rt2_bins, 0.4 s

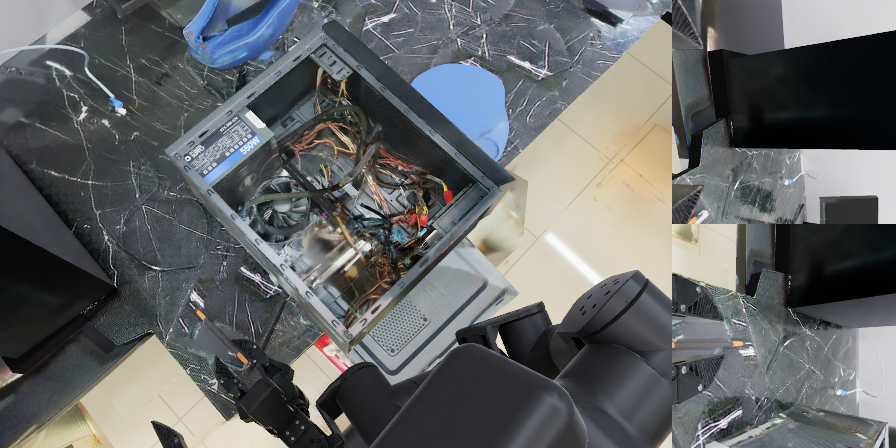R 352 100 80, 87 7 -49, 8 -100 0, 31. L 363 294 138, 96 -13 -25, -14 -99 -2, 108. Camera 169 47 1014, 23 -22 -95, -68 -74 0

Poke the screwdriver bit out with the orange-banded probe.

0 130 127 120 126 129 124 184 128 128 128 128 128 128 0
